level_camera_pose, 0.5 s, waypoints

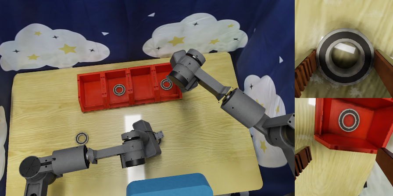R 122 907 408, -5 97 22, -33 -22 92, 68. L 30 1033 179, 28 95 12, 38 0 -92, 54. Camera 1051, 0 94 34, 100 0 0
R531727352495597522467478592068 L507758295528595512538500408054

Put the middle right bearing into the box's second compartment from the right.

L507755298528595512539501408040
